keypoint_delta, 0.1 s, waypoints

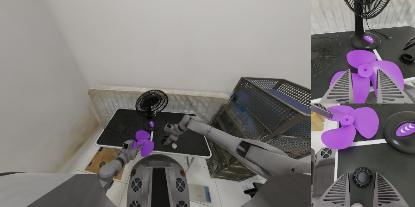R 86 767 423, -42 90 9, 21 1 98, 70. L -153 726 371, 23 60 77, 96 1 -29, 69. Base. Camera 811, 0 62 78, 100 0 0

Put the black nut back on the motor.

R500510500499500496501500504 L499500500506499499497501502 B500500500
